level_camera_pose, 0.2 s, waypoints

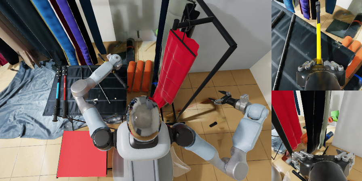R 567 1012 479, -44 60 67, 84 0 55, 104. L -240 1156 797, -22 93 30, 80 0 60, 19. Camera 1232, -2 89 46, 100 2 0
R642753370456560567584500555104 L440789449478593530580500560019

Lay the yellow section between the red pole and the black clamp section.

L437789448478593530581500559000
